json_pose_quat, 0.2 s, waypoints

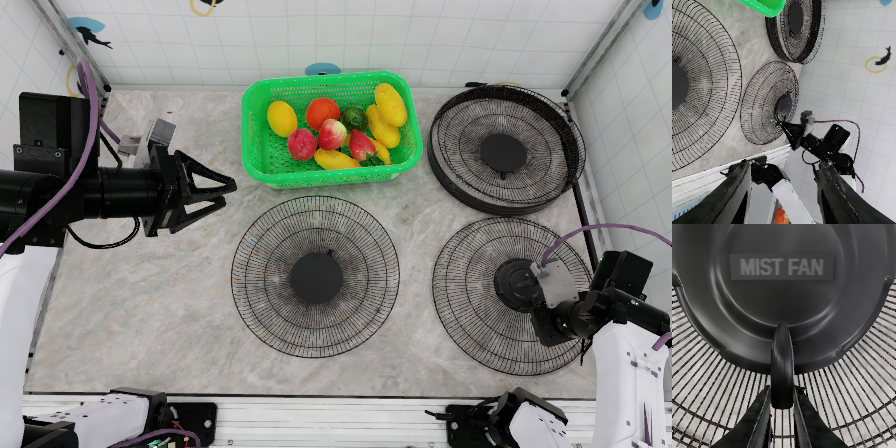R 182 -376 73, 25 2 -97, 29 -96 5, 12. L 272 145 358, 30 -78 -54, 22 -49 84, 35. Camera -1 -5 857, 42 0 -91, 1 -100 0
{"right": {"position": [0.182, -0.376, 0.073], "rotation": [0.008, 0.981, 0.150, 0.127], "gripper": 0.012}, "left": {"position": [0.272, 0.145, 0.358], "rotation": [0.473, 0.860, 0.173, 0.082], "gripper": 0.035}}

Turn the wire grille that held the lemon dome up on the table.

{"right": {"position": [0.170, -0.365, 0.064], "rotation": [-0.023, 0.982, 0.150, 0.112], "gripper": 0.030}, "left": {"position": [0.272, 0.145, 0.357], "rotation": [0.474, 0.859, 0.177, 0.082], "gripper": 0.036}}
